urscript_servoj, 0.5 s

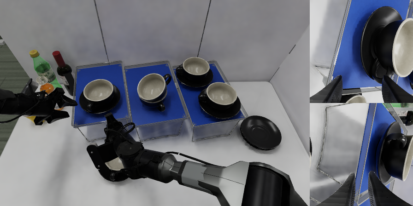R joints 66 119 -86 -71 30 -3, 327 152 177, 70 44 -56, 48 29 83, 15. L joints 20 93 -67 -48 58 10, 388 298 203, 46 -50 -74, 37 -65 66, 47. Camera 1 8 732, 61 0 -79, 0 -100 0
servoj([1.1580, 2.0785, -1.5028, -1.2308, 0.5274, -0.0584]) # right
rq_move(217) # right
servoj([0.3452, 1.6307, -1.1748, -0.8408, 1.0176, 0.1773]) # left
rq_move(135) # left

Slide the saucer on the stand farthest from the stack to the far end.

servoj([1.3217, 2.0482, -1.3325, -1.3016, 0.7049, 0.2272]) # right
rq_move(219) # right
servoj([0.1451, 1.5279, -1.2117, -0.4918, 0.9611, -0.0393]) # left
rq_move(12) # left
